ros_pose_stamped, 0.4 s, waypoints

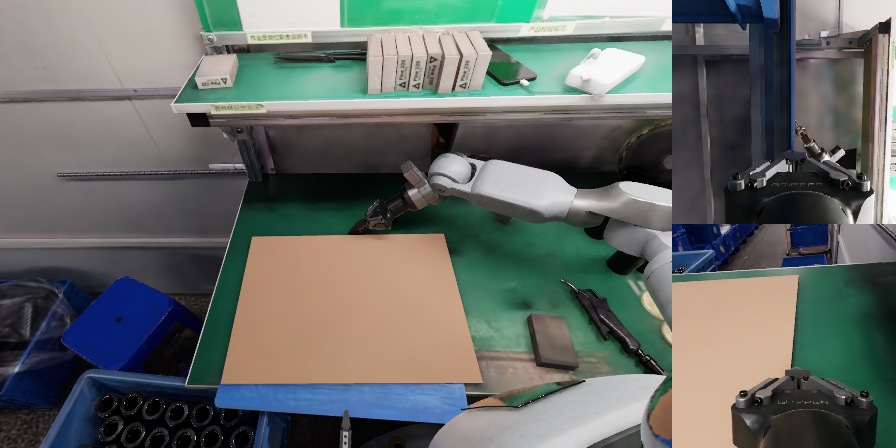R 579 16 13, 12 81 -57, 97 -22 -11, 0. L 173 165 4, 95 -33 0, 0 0 100, 2. Camera 72 191 707, 61 -16 -77, -30 -95 -3
right_pose: {position: {x: 0.5793, y: 0.0158, z: 0.0131}, orientation: {x: -0.706, y: -0.535, z: -0.330, w: 0.325}}
right_gripper: {position: 0.0000}
left_pose: {position: {x: 0.1729, y: 0.1651, z: 0.0042}, orientation: {x: 0.575, y: 0.409, z: 0.412, w: 0.576}}
left_gripper: {position: 0.0019}

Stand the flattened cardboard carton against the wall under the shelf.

right_pose: {position: {x: 0.5794, y: 0.0127, z: 0.0088}, orientation: {x: -0.709, y: -0.536, z: -0.328, w: 0.321}}
left_pose: {position: {x: 0.1716, y: 0.1660, z: 0.0023}, orientation: {x: 0.575, y: 0.411, z: 0.411, w: 0.576}}
left_gripper: {position: 0.0000}
